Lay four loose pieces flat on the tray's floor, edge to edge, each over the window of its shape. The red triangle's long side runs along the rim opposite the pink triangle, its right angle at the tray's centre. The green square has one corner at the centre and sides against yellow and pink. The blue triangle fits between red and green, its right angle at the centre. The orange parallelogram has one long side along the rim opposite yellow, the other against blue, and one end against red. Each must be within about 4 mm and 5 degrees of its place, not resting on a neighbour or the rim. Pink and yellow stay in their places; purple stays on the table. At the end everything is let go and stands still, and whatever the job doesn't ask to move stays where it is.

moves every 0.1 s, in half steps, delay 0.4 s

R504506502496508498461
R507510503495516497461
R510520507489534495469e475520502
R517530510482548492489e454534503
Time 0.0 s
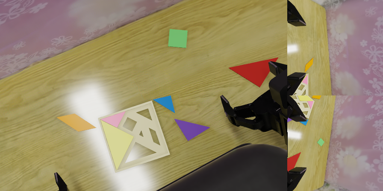C581 R545727295453559565582501558108e612662189 L444725246475557578595499531107e489663128

R512534512478556494500
R515534516478562496500
R515538516476562500500e471556553
R517538517476560500500e481556564
R518540519477560502500
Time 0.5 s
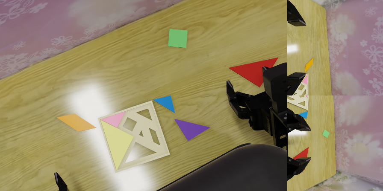C581 R550733296477569569595500532070e606666190 L444725246475557578595499531107e489663128

R516540518477562507500
R520542518478564510500e475540563
R522542519478564510500e481536564
R521542516479562512500
R517540517481562518500
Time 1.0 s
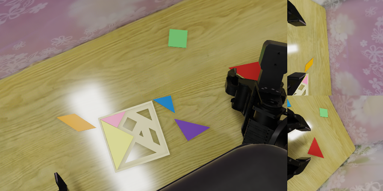C581 R556743298514584553597501474070e596679201 L444725246475557578595499531107e489663128

R521542516484564519500e483520551
R523542517484564519500e489518552
R522542515487558518500
R519542516492554518500
R514544509495542515500e495506529
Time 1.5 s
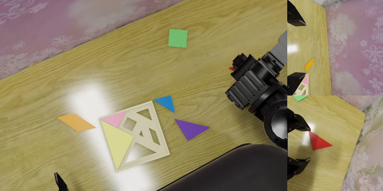C581 R561754301525594523566501425070e589687214 L444725246475557578595499531107e489663128

R511544510497530512500e504504529
R506532505497516505500
R503518504499506502500
R501508503e516500512
Re517498510
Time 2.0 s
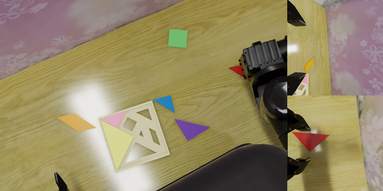C581 R566765304515599504526500403070e586690223 L444725246475557578595499531107e489663128

hold
hold
hold
hold
hold
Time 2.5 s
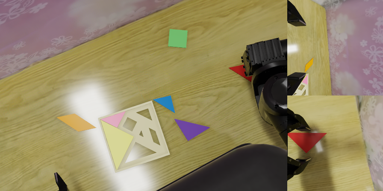C581 R567769304514599503521500402070e588690226 L444725246475557578595499531107e489663128

R499504502
R500510504
R500512504e523498522
R499510502e532496526
R499510502
R496508498
R500506500
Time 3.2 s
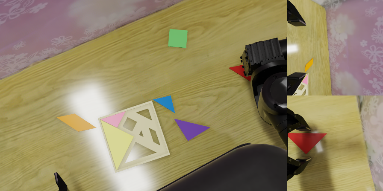C581 R566770305513599503521500402070e588690227 L444725246475557578595499531107e489663128

R500504500e529494522
R500504500e537492528
hold
hold
hold
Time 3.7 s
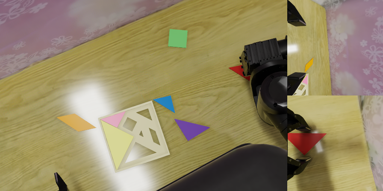C581 R567772305513599503520500402070e592690230 L444725246475557578595499531107e489663128

hold
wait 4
R499500497500500500483
R499498497500500500483
R501496498500500500486
R502498496500500500495e526492519
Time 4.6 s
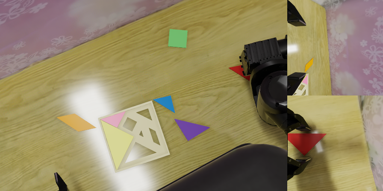C581 R566772305514599503521500402071e596689234 L444725246475557578595499531107e489663128

R502482496500500500495e536490521
R498466499501496498495
R480460495500486500505
R467462489500478500500
R440478481500458500500
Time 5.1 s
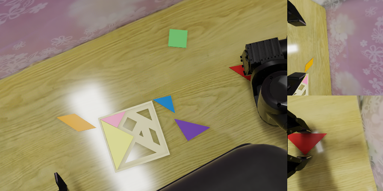C581 R567771305513599503520500402059e599688235 L444725246475557578595499531107e489663128

R420492478500444500500e516494532
R408498475500436500500e510494540
R406496478500432500500
R408498475500432500500
R412498476500434500500
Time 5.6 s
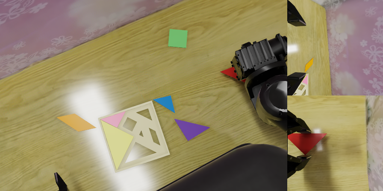C581 R558763303513599506541500409059e603686238 L444725246475557578595499531107e489663128

R415498474500434500500
R419498475500434500500
R423498475500434500500
R428498475500434500500
R433498473502434501500
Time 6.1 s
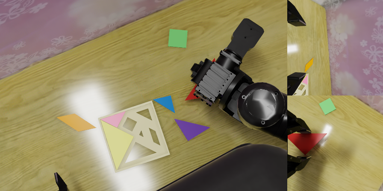C581 R535763296507599512585500448059e603686248 L444725246475557578595499531107e489663128

R436500472502434501500
R443500471501434498500
R445498472500434500500
R450496470502434501500
R454498470502434501500
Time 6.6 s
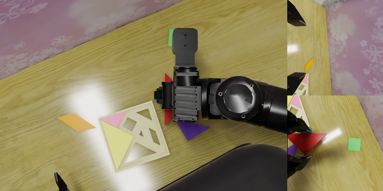C581 R517763289499599514600501505059e597685260 L444725246475557578595499531107e489663128

R461498466500434500500
R464498468503434499500
R470498466503434499500
R471498462502434501500
R477498465502434501500e454488523
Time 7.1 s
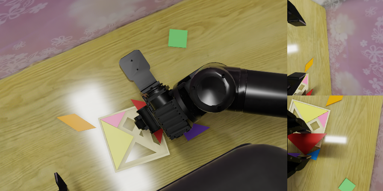C581 R505763280491599510580501560059e588682272 L444725246475557578595499531107e489663128

R480498462503432499500e454486523
R484498459501434498500
R485496460502434501500
R487500465502438501500
R490504464503442499500
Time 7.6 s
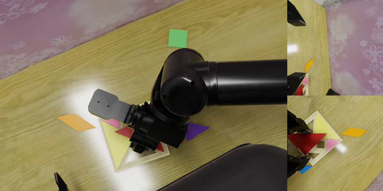C581 R498763271486599504532501595059e577678280 L444725246475557578595499531107e489663128

R494512475504456500500
R498520481502466501500
R501520489500482500500
R501514498503492499500
R500508500
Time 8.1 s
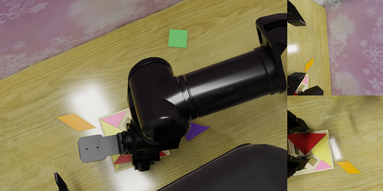C581 R495764261486599496480501598059e566672287 L444725246475557578595499531107e489663128

hold
hold
hold
R502504501502500501500
R504508502505500503500
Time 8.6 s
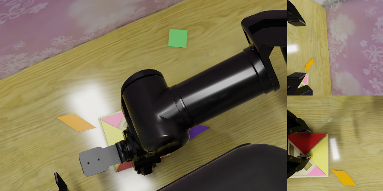C581 R495768259487599496468500595059e562670288 L444725246475557578595499531107e489663128

R504510502
R504512495
R503508499
R502504496
hold
hold
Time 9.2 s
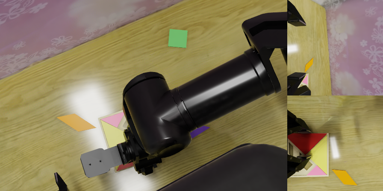C581 R495769260486599498468497595059e562671288 L444725246475557578595499531107e489663128

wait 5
R500502500500500500514
R500504500500500500507
R498504504
R497502505
R497500512
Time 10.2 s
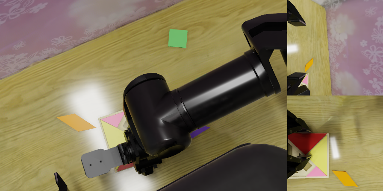C581 R495770260486599498468497595060e562671288 L444725246475557578595499531107e489663128

R495498515
R497498512
R498500508
R499498502
R500494500
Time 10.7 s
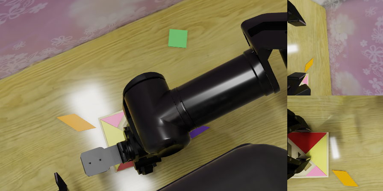C581 R494770260486599498468498595066e562671288 L444725246475557578595499531107e489663128

R500486500
R500480500
R498486504
R498492504
R498496504
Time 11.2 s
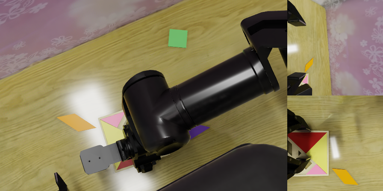C581 R494770261486599498468498595066e562670288 L444725246475557578595499531107e489663128

R498498504
R498498504
R498498504
hold
hold
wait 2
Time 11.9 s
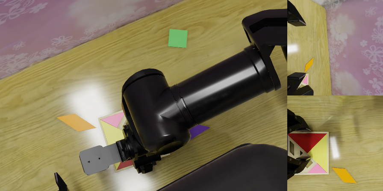C581 R494767261486599498468498595066e562670289 L444725246475557578595499531107e489663128

R500492500500500500485
R500484500500500500485
R507482519500490500490
R515482538501480498500
R528490577504464497500
R535496600503452495500
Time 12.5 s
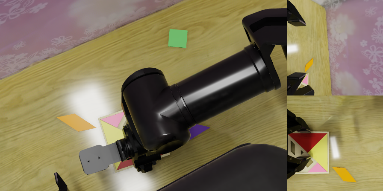C581 R494766261486599498468497595058e562668290 L444725246475557578595499531107e489663128

R548498624508446493500
R549498627510444493500
R555502629508442493500
R555502629508442493500e519444526
R556500630511444492500e522458519
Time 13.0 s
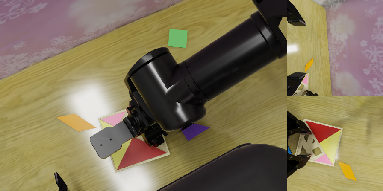C581 R499764275489599493443499582052e563656300 L444725246475557578595499531107e489663128

R555502623510446493500
R549506613507450494500
R549508609507454494500
R537516581506466496500
R527522561506476496500
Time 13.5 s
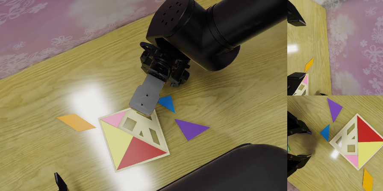C581 R510763305496600495409499542052e565640308 L444725246475557578595499531107e489663128

R516522527504486497500
R511518510501494498500
R505510498
R504506497
R504502497
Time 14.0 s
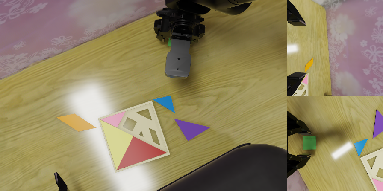C581 R518766326500600500401500511052e564639308 L444725246475557578595499531107e489663128

R504502497
R504502497
R504502497
R504502497
R504502497
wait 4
R499506502
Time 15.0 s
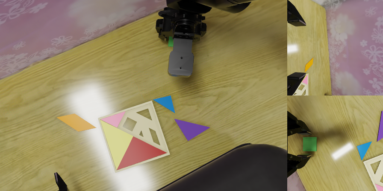C581 R519768326500600500400500509052e563641308 L444725246475557578595499531107e489663128

R499510502
R499512502
R497512501
R497510501
R497508501
R497506501
R497504501
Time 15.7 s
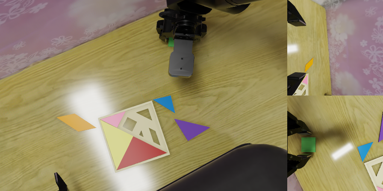C581 R520770326500600500400500509052e563642307 L444725246475557578595499531107e489663128

R496502500e508510497
R496502503e508508497
R497502501
hold
R500500500
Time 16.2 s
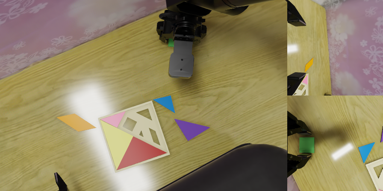C581 R520772326500600500400500509052e562644306 L444725246475557578595499531107e489663128

hold
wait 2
R500498500500500500483
R500498500500500500483
R502498501500500500488
R504500500500500500494
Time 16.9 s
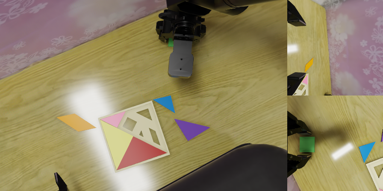C581 R519772326500600500400500509052e563645306 L444725246475557578595499531107e489663128

R503486499500500500495
R503470499501500498495
R490460484501504498505
R478460468500508500500
R459474432499512502500
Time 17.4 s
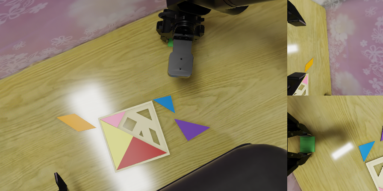C581 R519771326500600500400500509041e563644306 L444725246475557578595499531107e489663128

R447486411499518502500e501508498
R438494387497520501500e490526489
R436498382496520503500
R436498377497520501500
R437498380497520501500
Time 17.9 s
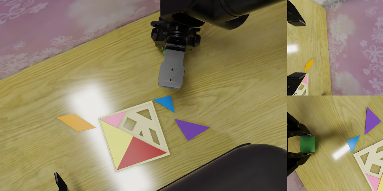C581 R515764317501600501401501517041e565639308 L444725246475557578595499531107e489663128

R438502387496518503500
R444506397499518502500e467560458
R458512421499514502500e477558459
R468520432495510502500
R483518470498506499500
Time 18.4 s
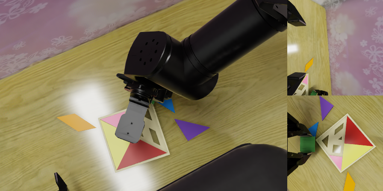C581 R500764290501600501407501536041e558647304 L444725246475557578595499531107e489663128

R491512487
R496504500
Re508508497
Re510508498
hold
